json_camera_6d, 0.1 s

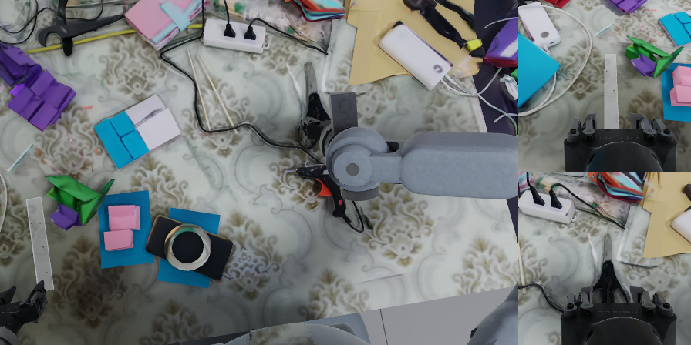R 126 -110 1115, -6 -31 95, 99 -11 2, 58. L -426 209 1034, -10 -30 95, 98 -21 4, 51. Camera 1149, 0 -20 -98
{"right": {"position": [0.126, -0.110, 1.115], "rotation": [-0.102, -0.944, -0.314, 0.993, -0.115, 0.021], "gripper": 0.058}, "left": {"position": [-0.426, 0.209, 1.034], "rotation": [-0.183, -0.930, -0.318, 0.978, -0.206, 0.040], "gripper": 0.051}}

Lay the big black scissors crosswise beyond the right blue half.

{"right": {"position": [0.125, -0.116, 1.126], "rotation": [-0.101, -0.944, -0.314, 0.993, -0.114, 0.023], "gripper": 0.058}, "left": {"position": [-0.426, 0.209, 1.034], "rotation": [-0.183, -0.931, -0.317, 0.978, -0.206, 0.040], "gripper": 0.052}}
